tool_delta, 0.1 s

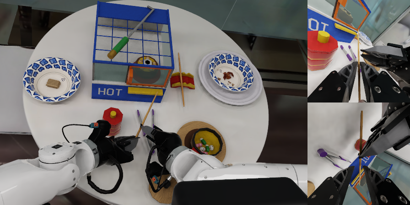R 123 766 390, -54 50 68, -64 -76 5, 22. L 96 779 366, 70 38 61, 69 -59 -43, 4. Camera 856, 16 83 53, 98 -19 0

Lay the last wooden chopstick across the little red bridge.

R500503506499500500501 L500500500500500500496
